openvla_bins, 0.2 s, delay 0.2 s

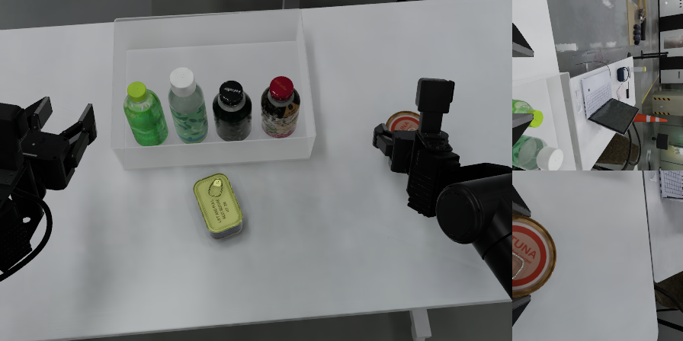R 253 -63 1043, 5 -36 93, 100 7 -3, 76. L -262 -81 860, 18 -69 70, 98 17 -8, 56. Camera 992, 0 -40 -92

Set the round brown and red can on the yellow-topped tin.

129 128 128 128 128 128 143 128 128 128 128 128 128 135
